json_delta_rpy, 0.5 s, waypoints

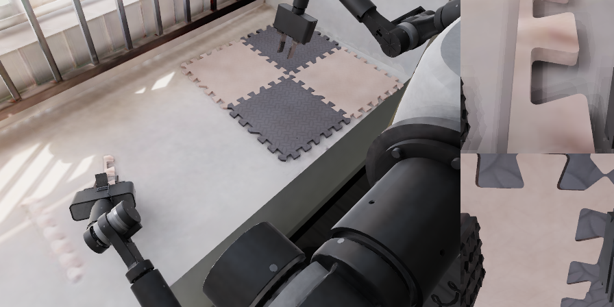R 651 -373 82, 0 25 -97, -100 5 1, 39. L 633 362 21, 77 -40 -50, -47 -88 -1, 46. Camera -9 509 832, 47 -44 -77, -68 -73 0

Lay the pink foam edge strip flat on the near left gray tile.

{"right": {"position": {"x": -1.0, "y": -0.1, "z": -3.5}, "rotation": {"roll": 0.0, "pitch": -0.2, "yaw": -0.7}}, "left": {"position": {"x": -0.2, "y": -0.4, "z": -1.2}, "rotation": {"roll": -0.5, "pitch": 0.3, "yaw": -0.5}, "grip": 0.19}}
